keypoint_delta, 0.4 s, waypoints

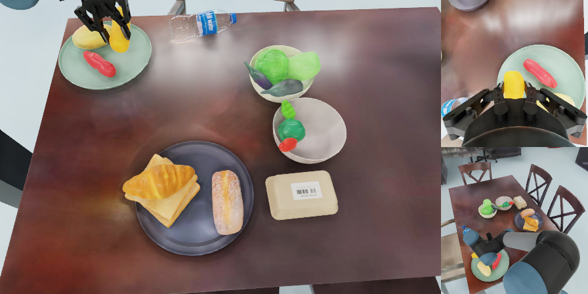R -272 542 604, 22 95 -24, -98 21 -6, 45. Camera 630, 1 89 45, 100 -1 0

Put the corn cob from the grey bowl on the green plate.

R499519500516496500481502498
